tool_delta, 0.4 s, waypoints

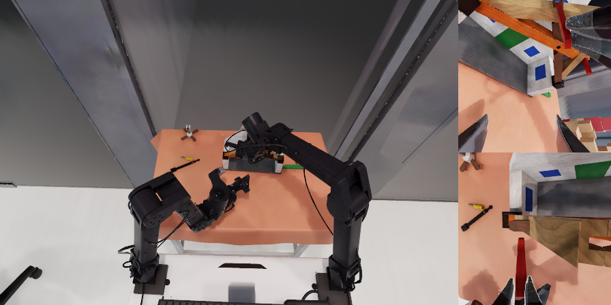R 43 821 543, -37 88 29, 92 40 -6, 8. L 51 889 483, 55 30 78, 55 -83 -7, 59. Camera 991, 0 82 57, 100 0 0

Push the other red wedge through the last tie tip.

R504501501500500500492 L500500500500500500501
